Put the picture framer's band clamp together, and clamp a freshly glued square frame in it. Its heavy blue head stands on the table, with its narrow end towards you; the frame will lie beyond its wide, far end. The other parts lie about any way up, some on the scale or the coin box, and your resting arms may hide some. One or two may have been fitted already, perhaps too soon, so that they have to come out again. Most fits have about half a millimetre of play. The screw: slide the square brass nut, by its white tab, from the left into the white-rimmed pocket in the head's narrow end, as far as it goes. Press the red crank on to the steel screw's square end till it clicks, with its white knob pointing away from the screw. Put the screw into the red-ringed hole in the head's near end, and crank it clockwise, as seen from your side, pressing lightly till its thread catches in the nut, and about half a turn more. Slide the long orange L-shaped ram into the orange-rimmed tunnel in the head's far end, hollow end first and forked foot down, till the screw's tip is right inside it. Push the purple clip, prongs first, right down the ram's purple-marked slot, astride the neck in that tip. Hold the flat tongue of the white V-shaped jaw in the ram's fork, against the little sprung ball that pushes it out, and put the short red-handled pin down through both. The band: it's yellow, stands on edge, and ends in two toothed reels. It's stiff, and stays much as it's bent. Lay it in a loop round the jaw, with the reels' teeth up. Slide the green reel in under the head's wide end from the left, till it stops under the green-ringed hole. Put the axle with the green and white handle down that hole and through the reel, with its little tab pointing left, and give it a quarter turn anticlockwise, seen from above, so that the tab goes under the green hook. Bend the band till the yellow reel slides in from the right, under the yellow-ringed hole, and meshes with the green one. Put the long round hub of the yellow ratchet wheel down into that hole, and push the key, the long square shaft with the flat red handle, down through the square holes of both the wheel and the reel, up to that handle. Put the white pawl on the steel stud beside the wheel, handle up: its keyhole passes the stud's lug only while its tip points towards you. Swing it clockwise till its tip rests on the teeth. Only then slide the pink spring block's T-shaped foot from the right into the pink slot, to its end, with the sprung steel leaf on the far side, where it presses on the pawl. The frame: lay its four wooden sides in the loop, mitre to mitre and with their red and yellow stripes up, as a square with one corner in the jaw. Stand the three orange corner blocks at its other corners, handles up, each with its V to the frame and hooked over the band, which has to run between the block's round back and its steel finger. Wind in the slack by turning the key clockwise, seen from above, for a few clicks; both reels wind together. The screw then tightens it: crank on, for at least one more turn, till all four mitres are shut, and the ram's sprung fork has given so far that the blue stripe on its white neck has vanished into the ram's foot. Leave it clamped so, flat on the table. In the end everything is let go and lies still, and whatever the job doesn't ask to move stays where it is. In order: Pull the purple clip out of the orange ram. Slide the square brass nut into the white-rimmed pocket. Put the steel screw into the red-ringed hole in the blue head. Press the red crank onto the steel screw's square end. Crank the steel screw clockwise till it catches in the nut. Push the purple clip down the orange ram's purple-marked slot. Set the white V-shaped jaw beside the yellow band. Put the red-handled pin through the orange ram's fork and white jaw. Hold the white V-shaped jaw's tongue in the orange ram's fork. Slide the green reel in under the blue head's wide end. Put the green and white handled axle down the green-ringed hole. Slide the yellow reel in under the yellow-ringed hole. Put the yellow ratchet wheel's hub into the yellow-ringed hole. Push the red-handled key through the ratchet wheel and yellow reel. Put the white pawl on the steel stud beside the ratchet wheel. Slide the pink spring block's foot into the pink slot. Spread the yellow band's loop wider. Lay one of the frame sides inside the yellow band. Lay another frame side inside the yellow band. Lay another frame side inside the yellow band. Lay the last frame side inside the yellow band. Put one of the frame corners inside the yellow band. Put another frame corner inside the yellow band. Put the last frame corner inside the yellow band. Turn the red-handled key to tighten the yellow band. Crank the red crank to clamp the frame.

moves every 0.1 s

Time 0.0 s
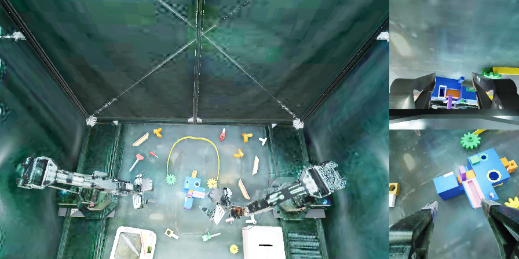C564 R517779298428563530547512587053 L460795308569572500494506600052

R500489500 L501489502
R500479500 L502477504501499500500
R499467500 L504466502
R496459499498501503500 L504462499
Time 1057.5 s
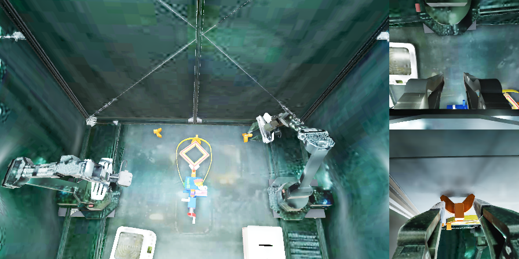C564 R584802389440579491514500401034 L423742308508600501509498600026

hold
hold
R500500500500500500466
R500500500500500500466
R500500500500500500481
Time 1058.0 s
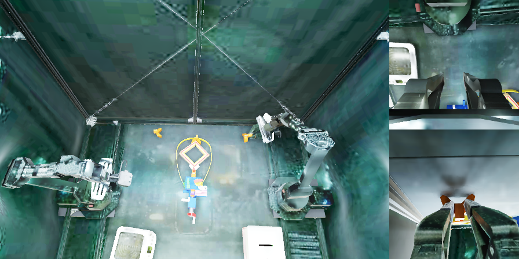C564 R583802389440579491514500401011 L423742308508600501509498600026

R501500500500500500490
R500500500500500500490
R500500500500500500490
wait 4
R500488500
R500476500
R512469497504497496490
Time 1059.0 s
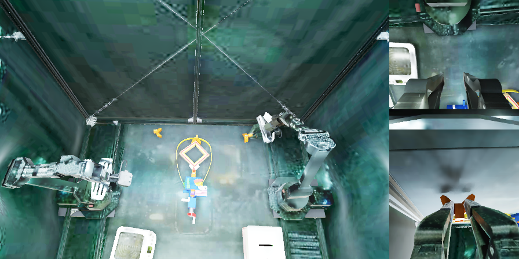C564 R584799388440580490515499401011 L423742308508600501509498600026

R523469496508494492490
R534474494510493488490
R540479492511493485490
R540483493512493484490
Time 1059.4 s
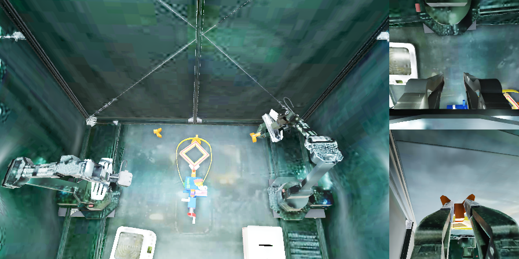C564 R592792386451587493525506403011 L423742308508600501509498600026

R537485495513493483490
R535487498514492483490
R533487500514492483490
R530488502514492484490
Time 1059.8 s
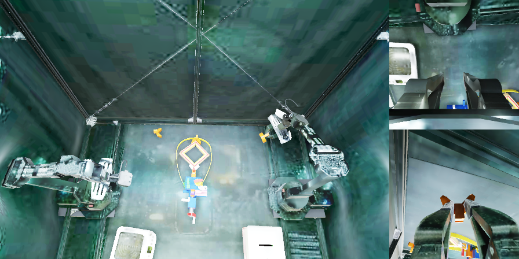C564 R603787383469595503537514408011 L423742308508600501509498600026

R529488504514491484490
R526487507515491484490
R524487509515491484490
R519485511515490484490
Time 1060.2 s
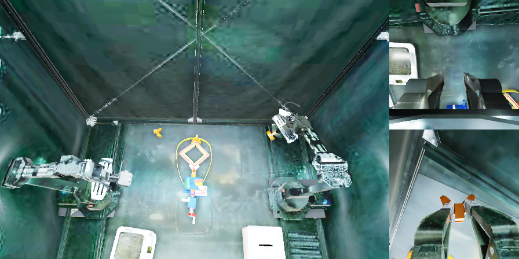C564 R613783385489598518551521417011 L423742308508600501509498600026

R516485512515489485490
R513483513516488485490
R511483515516488486490
R507482516516488486490
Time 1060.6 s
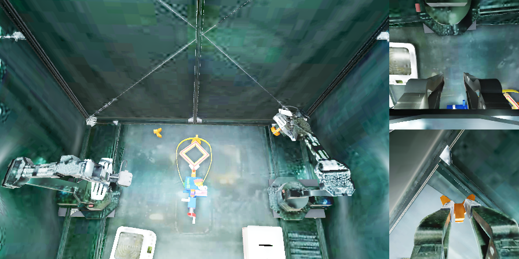C564 R617778389502594534566525429011 L423742308508600501509498600026

R505481517516488487490
R502480517516487488490
R500479518516487488490
R496479518516486489490
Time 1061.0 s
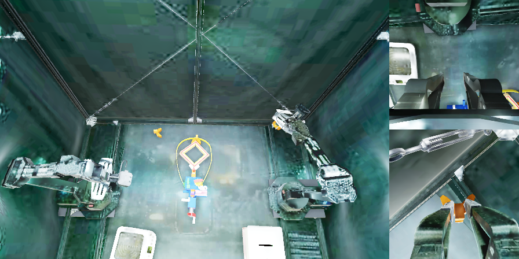C564 R617772394508586551579525444011 L423742308508600501509498600026

R492478518516485489490
R488478517516485490490
R485477517515484490490
R481478516515484491490
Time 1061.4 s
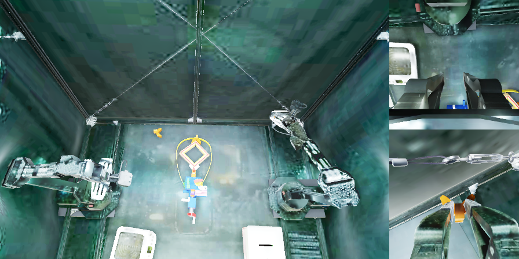C564 R613765399507574566591523464011 L423742308508600501509498600026

R479478516515484492490
R485485511510489495490
R493491506505495498490
R499495503
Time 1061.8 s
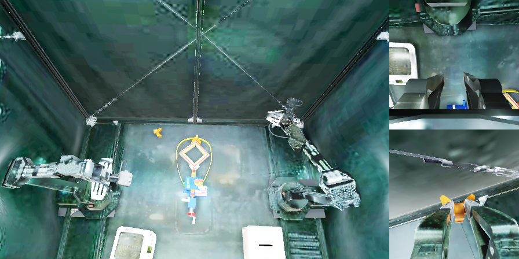C564 R609761402503568574595521477011 L423742308508600501509498600026

R500496503
R500496503
R499497503
R499497503
R500497503
R500497503
R500497503
R499497503
R500497503
R500497503
R489491506506493497490
R479485509510487495490
R470482509512482494490
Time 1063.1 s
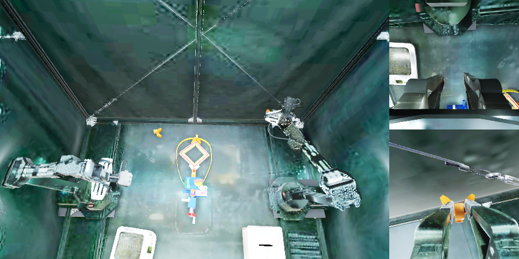C564 R605758403499562578598518487011 L423742308508600501509498600026

R467483507512481495490
R464485505512481495490
R462486503512480495490
R459488500511479495490
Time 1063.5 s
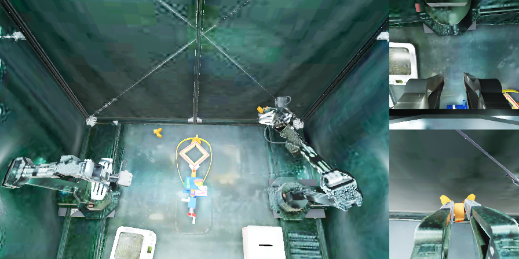C564 R595754405486553584599512509011 L423742308508600501509498600026

R459490498509480495490
R458494496508480496490
R456497494507479496490
R456499491506479497490
